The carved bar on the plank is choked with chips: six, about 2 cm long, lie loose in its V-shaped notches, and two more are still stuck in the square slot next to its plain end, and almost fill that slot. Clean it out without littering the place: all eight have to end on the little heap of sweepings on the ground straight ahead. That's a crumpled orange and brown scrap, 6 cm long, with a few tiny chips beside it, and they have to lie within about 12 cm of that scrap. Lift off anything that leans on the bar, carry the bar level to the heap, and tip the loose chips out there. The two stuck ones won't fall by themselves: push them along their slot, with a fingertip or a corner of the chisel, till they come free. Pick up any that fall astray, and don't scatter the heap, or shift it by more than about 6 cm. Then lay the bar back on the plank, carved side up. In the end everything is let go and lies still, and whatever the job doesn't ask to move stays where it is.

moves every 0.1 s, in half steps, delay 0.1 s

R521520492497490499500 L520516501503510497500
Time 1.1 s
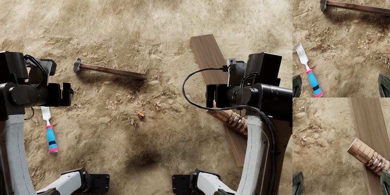C566 R565638315501589545600499500098 L428637317500589546600501498098

R544538485497478499500 L539532500503518492500
R551544483499470498500 L552538497505524490500
R549540481504460499500 L563534497510530488500
R545538483504454499500 L568532498512534487500
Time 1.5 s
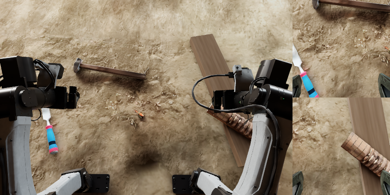C566 R573646312499592540600500504098 L432644317505589545600498492098

R544536485506452498500 L567532496509534486500
R543540490506450498500 L569532495509534486500
R548548490504450499500 L570534497509536486500
R548546490504452499500 L567532496509534486500
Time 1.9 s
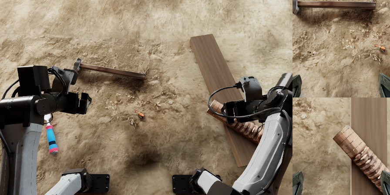C566 R583653308491592537598500521098 L441651318517587547597493477098

R550546490506452498500 L568532493509536484500
R551546489506452498500 L570534492511536483500
R550546490506454498500 L568532493511536485500
R551548489506454498500 L570532492511536483500
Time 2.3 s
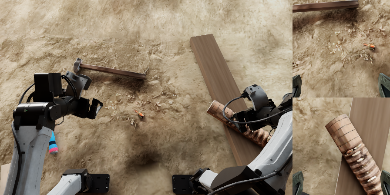C566 R592662305484593533592502539098 L450658318530584546592488463098

R555550487506456498500 L570532492511536483500
R555546487506458498500 L567530491509534484500
R558546489505458496500 L567530489509534484500
R560542490507458495500 L567530491509534486500
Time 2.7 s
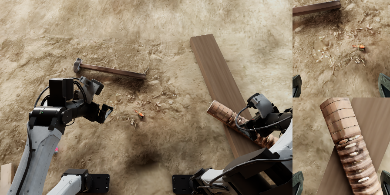C566 R601672302476593527583505555098 L460665318542580544584484449098

R563534491508460493500 L563532491508534486500
R550518496507470491500 L548522490506526487500
R544512496507474491500 L529510491503518490500
R542510497506476489500 L519500493502512493500
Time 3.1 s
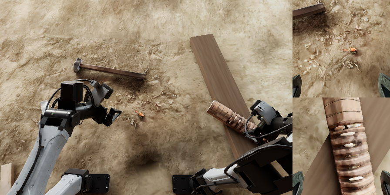C566 R607679300471593523573506568098 L467671318551576541577481439098

R545514495505480492500 L515496494502510495500
R541514495503482492500 L513498495503510497500
R537510496503486492500 L512496498503508497500
R533506498503488492500 L512498498503508497500
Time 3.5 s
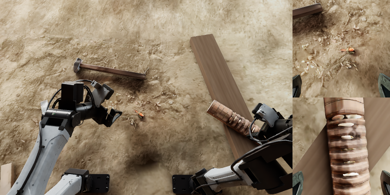C566 R611683298469593521566505575098 L468671317552575540576481437098

R532504499503490492500 L510498498503506497500
R532504499502490493500 L506500498
R532504499502490493500 L503500497
R530504499502492495500
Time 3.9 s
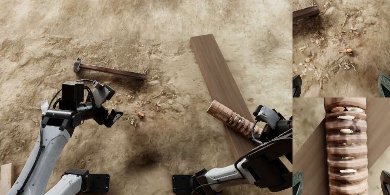C566 R613684298469593520563504578098 L469670317554574539573480435098

R526500501504494494500
R522496502504496494500
R520494503504498494500
R519494504502500495500
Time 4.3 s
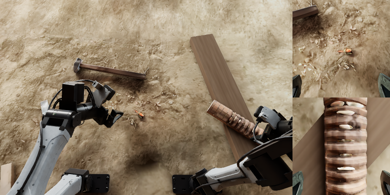C566 R615685298469593519560504580098 L469671317555574539573480435098

R518494502
R518494502502500495500
R513496501
R509500501
